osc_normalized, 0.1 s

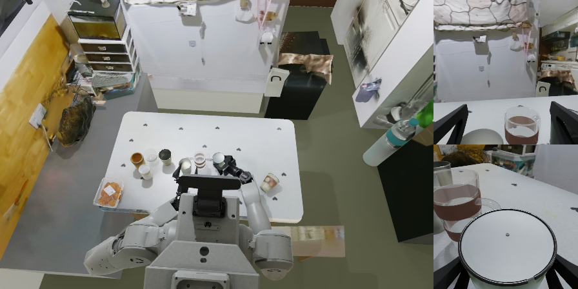R 562 -14 79, 61 75 -24, 78 -63 2, 72. L 461 150 187, 94 -17 31, -18 -98 2, 89. Camera -131 -38 1462, 50 3 -86, 6 -100 0

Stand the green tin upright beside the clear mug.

[0.003, 0.000, -0.052, 0.000, 0.003, -0.007, -0.46, 0.000, 0.000, 0.000, 0.000, 0.000, 0.000, -1.00]
